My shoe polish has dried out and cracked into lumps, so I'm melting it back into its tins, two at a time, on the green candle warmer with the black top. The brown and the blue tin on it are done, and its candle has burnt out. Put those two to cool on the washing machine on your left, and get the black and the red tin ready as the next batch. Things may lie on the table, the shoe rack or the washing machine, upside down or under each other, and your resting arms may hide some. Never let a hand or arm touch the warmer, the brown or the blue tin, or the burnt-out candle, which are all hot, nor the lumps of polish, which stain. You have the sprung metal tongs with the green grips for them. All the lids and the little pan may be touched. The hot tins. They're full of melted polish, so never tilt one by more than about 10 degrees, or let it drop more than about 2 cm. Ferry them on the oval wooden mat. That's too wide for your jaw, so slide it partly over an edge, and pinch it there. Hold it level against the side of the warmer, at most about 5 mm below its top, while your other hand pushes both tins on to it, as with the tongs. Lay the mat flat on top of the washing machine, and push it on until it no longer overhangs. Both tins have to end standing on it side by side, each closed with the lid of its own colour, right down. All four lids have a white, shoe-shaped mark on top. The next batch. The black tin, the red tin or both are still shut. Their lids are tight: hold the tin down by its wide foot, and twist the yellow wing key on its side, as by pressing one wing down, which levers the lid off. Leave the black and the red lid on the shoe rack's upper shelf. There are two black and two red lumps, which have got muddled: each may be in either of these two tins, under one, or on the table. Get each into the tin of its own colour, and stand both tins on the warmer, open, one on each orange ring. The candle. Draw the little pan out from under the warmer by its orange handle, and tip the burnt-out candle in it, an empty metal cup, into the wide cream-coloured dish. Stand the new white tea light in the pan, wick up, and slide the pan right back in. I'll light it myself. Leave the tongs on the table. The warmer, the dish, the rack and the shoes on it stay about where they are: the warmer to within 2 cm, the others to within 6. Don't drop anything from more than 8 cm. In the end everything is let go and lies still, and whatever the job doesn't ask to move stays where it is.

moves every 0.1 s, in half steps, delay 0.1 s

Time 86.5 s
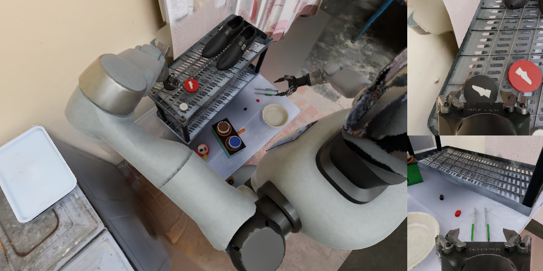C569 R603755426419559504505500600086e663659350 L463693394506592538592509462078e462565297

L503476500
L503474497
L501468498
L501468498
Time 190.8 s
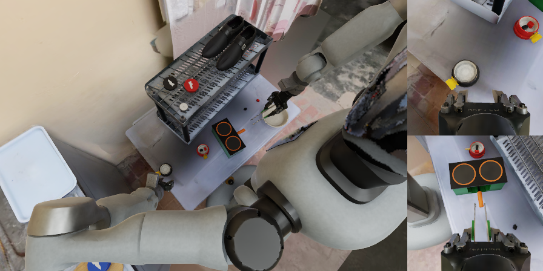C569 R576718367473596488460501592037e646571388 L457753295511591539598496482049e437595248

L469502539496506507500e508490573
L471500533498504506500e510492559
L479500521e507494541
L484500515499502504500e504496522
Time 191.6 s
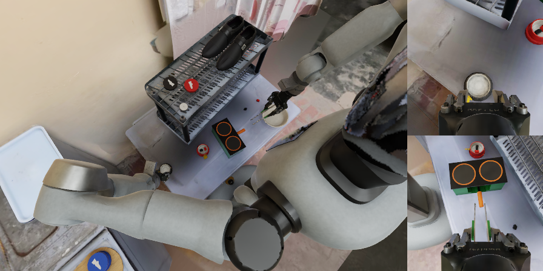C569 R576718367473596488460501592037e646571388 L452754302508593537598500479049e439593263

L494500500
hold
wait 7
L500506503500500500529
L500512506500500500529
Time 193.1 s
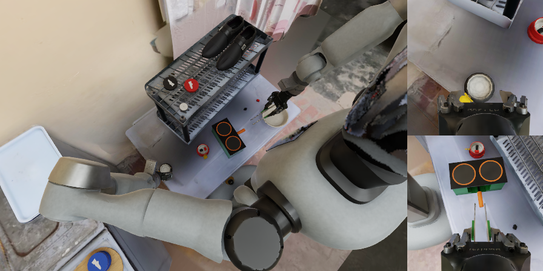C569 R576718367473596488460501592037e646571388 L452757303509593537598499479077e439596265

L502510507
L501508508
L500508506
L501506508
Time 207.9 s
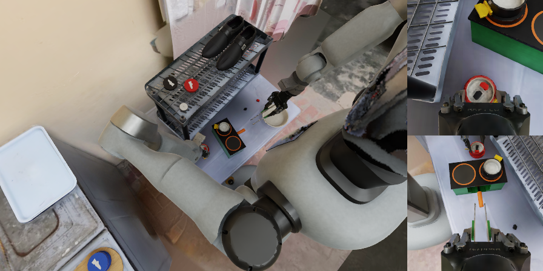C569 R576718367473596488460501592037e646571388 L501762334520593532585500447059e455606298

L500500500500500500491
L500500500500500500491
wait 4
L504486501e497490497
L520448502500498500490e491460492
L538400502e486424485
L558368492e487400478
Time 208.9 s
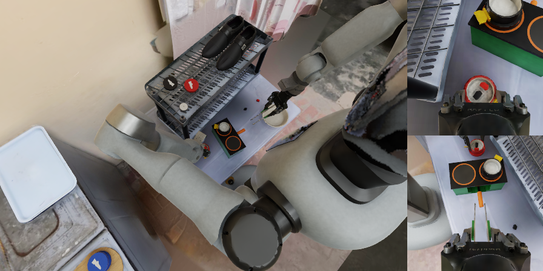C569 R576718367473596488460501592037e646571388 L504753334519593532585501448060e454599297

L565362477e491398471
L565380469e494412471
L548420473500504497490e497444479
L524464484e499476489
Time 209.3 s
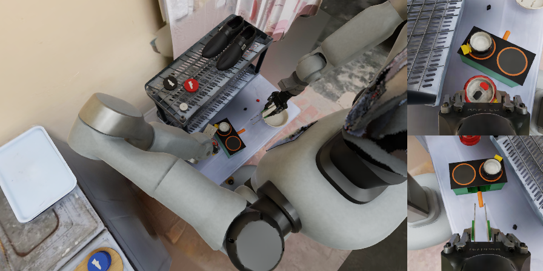C569 R576718367473596488460501592037e646571388 L514730330520593532585500447060e452584292

L505492494
hold
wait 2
L528510514e507522519
L595528541e526576558
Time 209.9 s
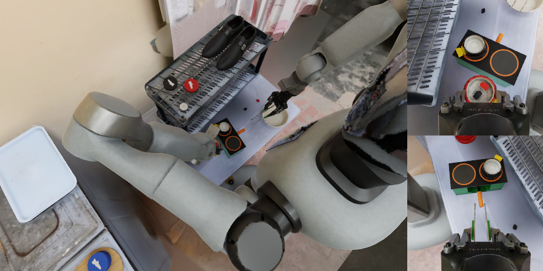C569 R576718367473596488460501592037e646571388 L516729330520593532585500447060e454586294

L659536555e548620582
L652524545e544608565
L575508521e523552528
L513502509
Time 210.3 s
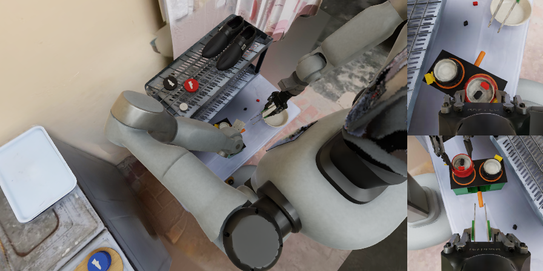C569 R576718367473596488460501592037e646571388 L541734337521593532584500446059e459600304

L496500505
hold
hold
hold
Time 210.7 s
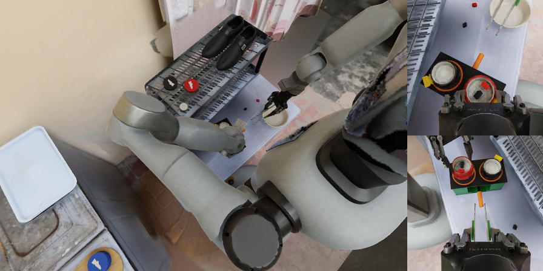C569 R576718367473596488460501592037e646571388 L541734338520593532584500446059e460601304

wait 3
L501506498
L501512498
L503514497
L500512497
L501510498
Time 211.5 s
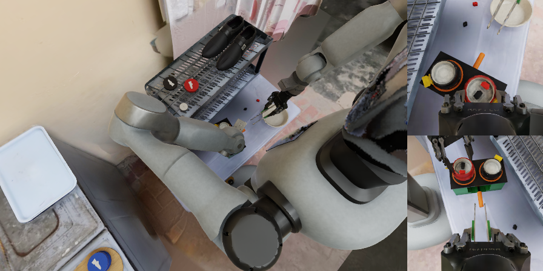C569 R576718367473596488460501592037e646571388 L541736338520593532585500447059e460602305

L503510497
L504510495
L501512496
L500512497
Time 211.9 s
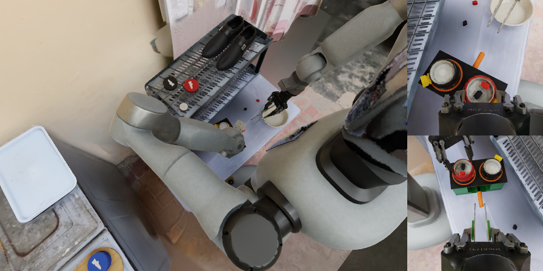C569 R576718367473596488460501592037e646571388 L541738338520593532585500447059e461604305

L501512496
L503510497
L503508497
L503508497
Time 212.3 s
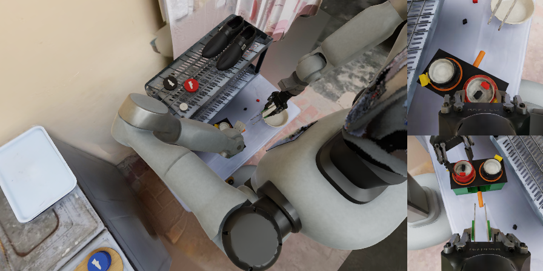C569 R576718367473596488460501592037e646571388 L541739338520593532585500447059e461605305

L501510496
L501512496
L503508497
L503504497
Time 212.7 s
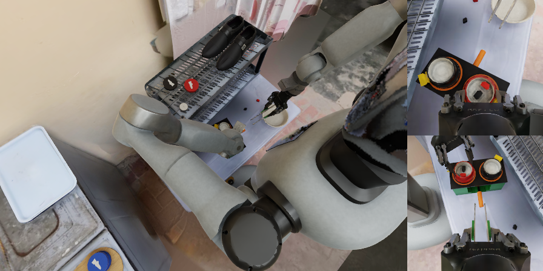C569 R576718367473596488460501592037e646571388 L541741338520593532585500447059e461606305

L503502497
L503502497
L503502497
L503502497
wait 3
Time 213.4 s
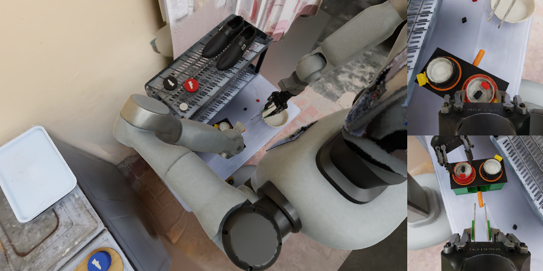C569 R576718367473596488460501592037e646571388 L541741338520593532585500447059e461606306

hold
L500500500499500502514
L500500500499500502514
L499500502500500500511
hold
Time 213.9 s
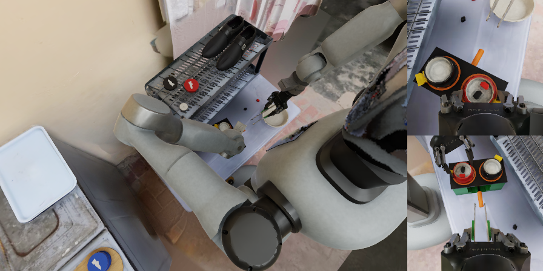C569 R576718367473596488460501592037e646571388 L541741338520593531584500446071e462606306

hold
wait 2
L497492497
L495484496
L495476490
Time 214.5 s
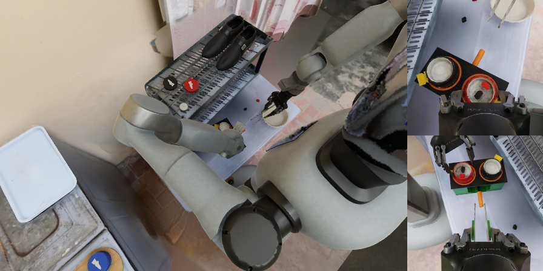C569 R576718367473596488460501592037e646571388 L540740337520593532585500447072e461605305

L496472489
L498470487
L499476492
L499480492
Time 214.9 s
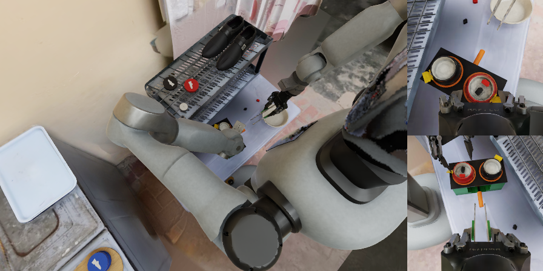C569 R576718367473596488460501592037e646571388 L539735336520593532585500447072e459601304

L498480493
L500486494
L503492497
L503498497
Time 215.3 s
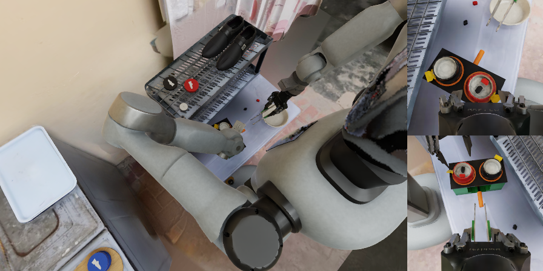C569 R576718367473596488460501592037e646571388 L539733335520593532584500447072e458599303

hold
hold
L489488506500496500500e497486495
L459458523500488503500e486454482
L426416542503476505500e478414462
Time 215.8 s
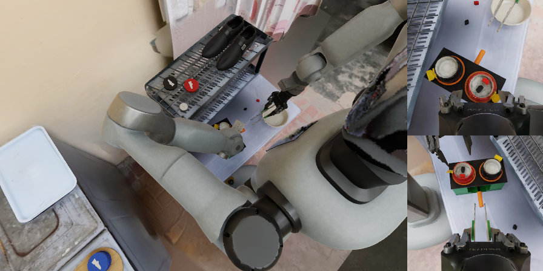C569 R576718367473596488460501592037e646571388 L535730336518593532587501450072e457593300

L409378553506468508500e475384441
L407352549509466505500e478368422
L420338539511466502500e485366405
L439340524511468499500e495380397
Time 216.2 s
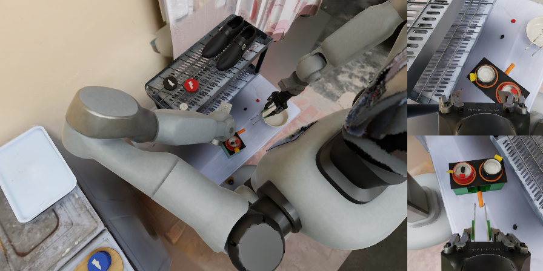C569 R576718367473596488460501592037e646571388 L515702346505592539597506475072e453572286

L462358510510476498500e502402403
L477390501510482498500e506428420
L491432498507490498500e505458449
L501474496e503484479
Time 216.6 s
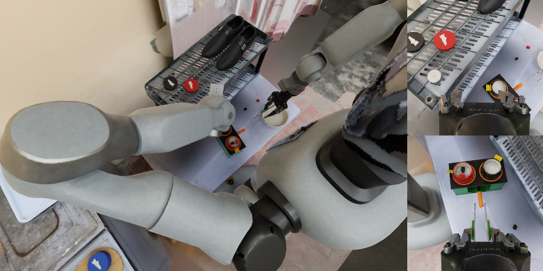C569 R576718367473596488460501592037e646571388 L509679348500589545599505489072e453556271

L503494497
L503500497
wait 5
L470508522503492500500e489518498
L395532565508472499500e461562487
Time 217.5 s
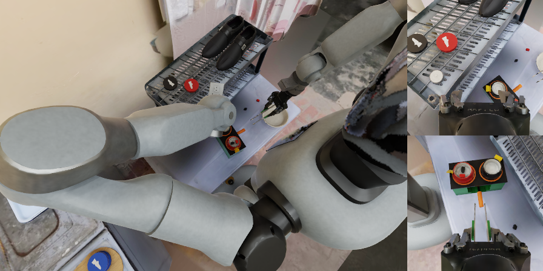C569 R576718367473596488460501592037e646571388 L509679348500589546599505490072e452556268

L320564581509456502500e443598477
L329568552505460504500e454584476
L412536519500480503500e481538489
L476508506
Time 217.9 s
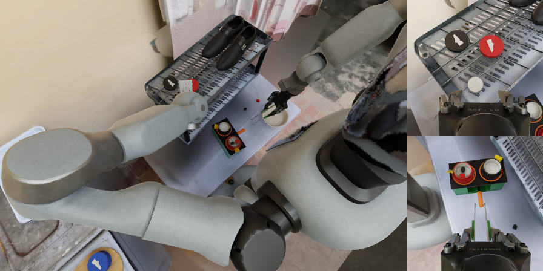C569 R576718367473596488460501592037e646571388 L481689359488587548599506514072e445569265

hold
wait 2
R502512515500506497500e492506506
R511540555501520490500e473518519
R519574602505532483500e451536534
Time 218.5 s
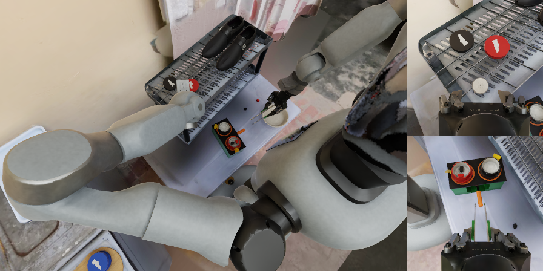C569 R577721371475596489467502594037e643573390 L481689360487587548599507514072e444570265

R523598629506540481500e437554541
R520604626506542481500e437566538
R515592604505538486500e447564530
R507562565504524493500e466546518
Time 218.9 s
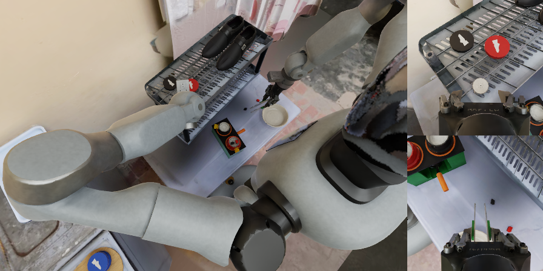C569 R581740394485599497496502600037e634582396 L481689360487587548599507514072e444570265

R505528528503508497500e486520507
R500506506
hold
hold
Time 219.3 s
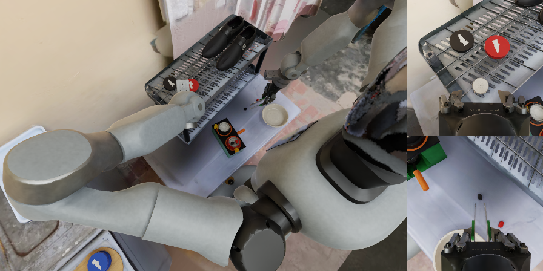C569 R581743397486599499500501600037e630587398 L481689360487587548599507514072e444570265

hold
R487506502
R477512501
R473518500
R479520500
R483518501
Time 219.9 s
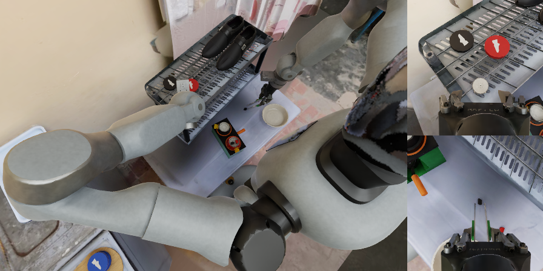C569 R577746397486599499499501600037e626589399 L481689360487587548599507514072e444570265

R490516502
R494516500
R497516500
R497510500
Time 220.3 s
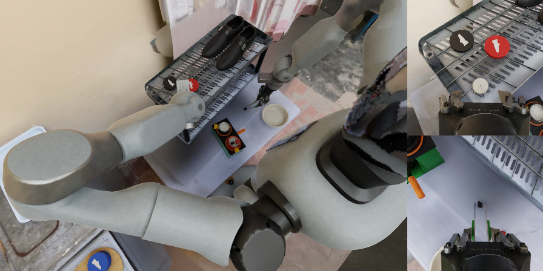C569 R575749397487599499499501600037e624592400 L481689360487587548599507514072e444570265

R497510500
R497514500
R497514500
R499508502500502500481
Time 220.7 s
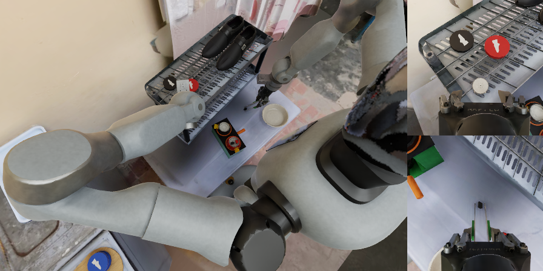C569 R575751397487599499499501600037e623593400 L481689360487587548599507514072e444570265

R499504502500500500481
R500502500500500500486
R500502500500500500491
R500502500500500500491
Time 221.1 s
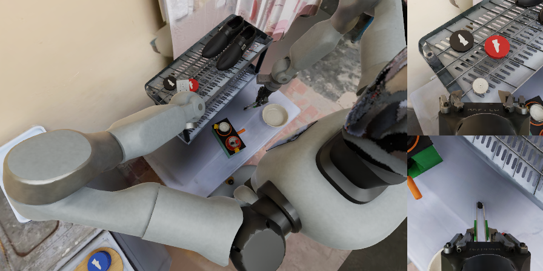C569 R575751398487599499500501600027e623593400 L481689360487587548599507514072e444570265

R500502500500500500491
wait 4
R501490498
R501478498
R495448490500496500490
R490428484500492500490
R469424457500482503490
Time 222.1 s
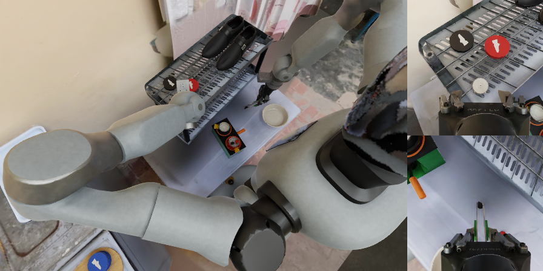C569 R574743396487599499497501600027e623588399 L481689360487587548599507514072e444570265

R456430432499472502490
R444436419497466500490
R436440425500464500490
R436450439500470500490
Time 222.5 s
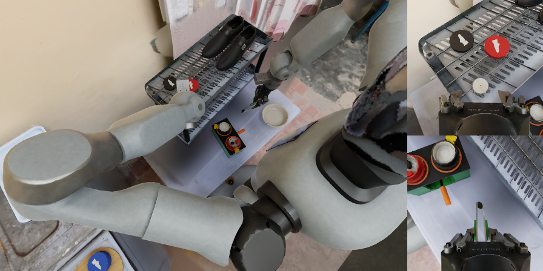C569 R564730383488599496476501597027e619578397 L481689360487587548599507514072e444570265

R444458448499474502490e433458492
R452466458499478502490e435460489
R471478475500486500490
R476482479500488500490
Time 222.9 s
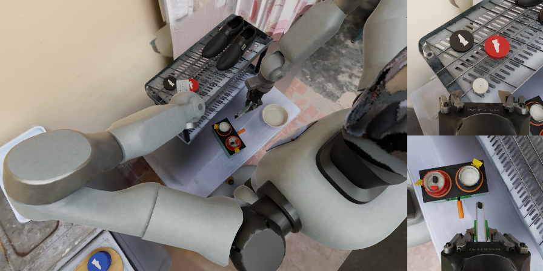C569 R554724375487599494462501592027e608572396 L481689360487587548599507514072e444570265

R479482479500488500490
R474480478500488500490e462476488
R480484483500490500490e461476487
R485488487500492500490
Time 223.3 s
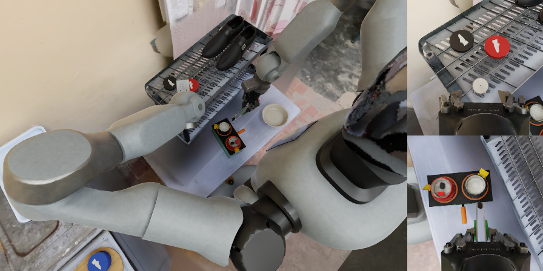C569 R549721371488599493455501589027e603569395 L481689360487587548599507514072e444570265

R491492489
R494492492500498500490
R494492492500496500490e481486491
R492492491500494500490e477484490
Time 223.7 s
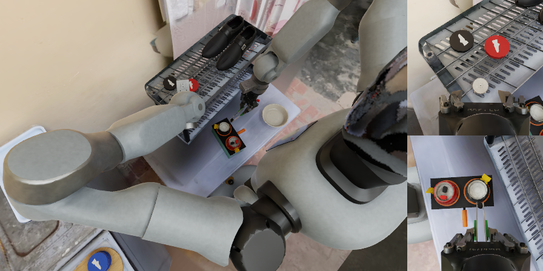C569 R548719370488599493453501588027e599567394 L481689360487587548599507514072e444570265

R489492491500494500490
R492492491
R495494493
R500496497
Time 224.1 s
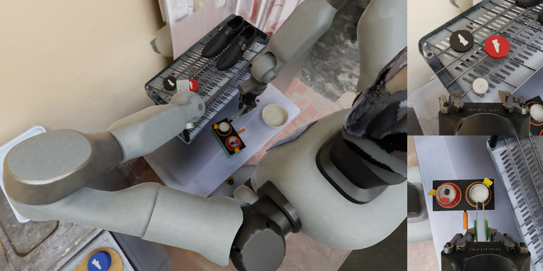C569 R546718368488599492451501587027e597565393 L481689360487587548599507514072e444570265

hold
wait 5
R493504496
R485508492
R478516489
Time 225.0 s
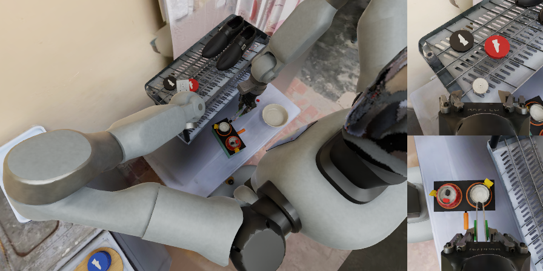C569 R545719367489599492450501587027e595565392 L481689360487587548599507514072e444570265

R478520489
R484514491e467508495
R490514496e471504496
R493516502
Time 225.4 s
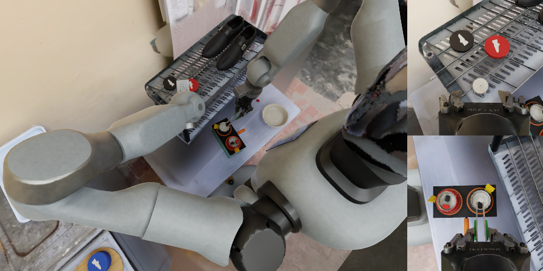C569 R542721365489599492450501587027e591568393 L481689360487587548599507514072e444570265

R496514502
R497512500
R494514500
R496516499
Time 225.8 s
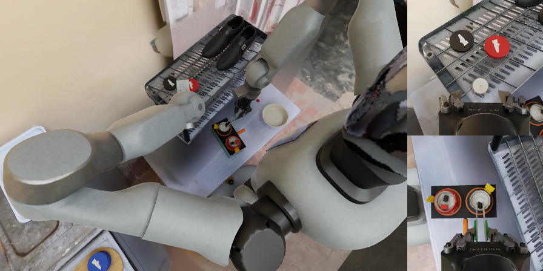C569 R542724365489599492450501587027e588569393 L481689360487587548599507514072e444570265

R496516499
R496516499
R494510500
R496504502500498500514
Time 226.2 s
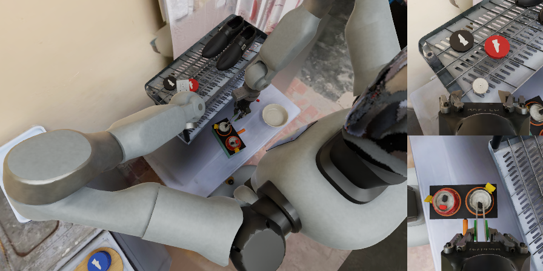C569 R542726365489599492451501587027e587571393 L481689360487587548599507514072e444570265

R496502502502498501506
R496502502
hold
hold
